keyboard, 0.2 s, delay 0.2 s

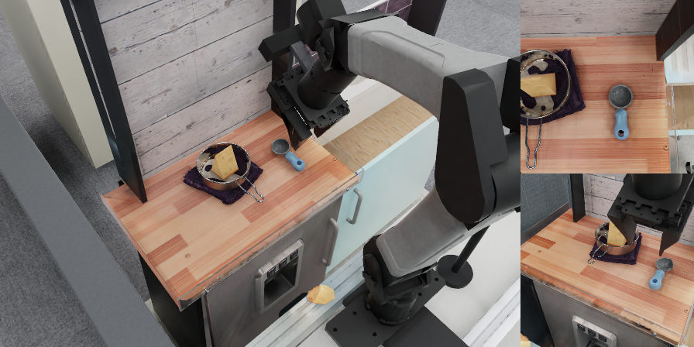R 80 583 556, -30 89 34, 78 3 62, 48. Camera 706, 0 77 64, 100 0 0

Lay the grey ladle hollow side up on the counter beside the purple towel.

> f1 x1
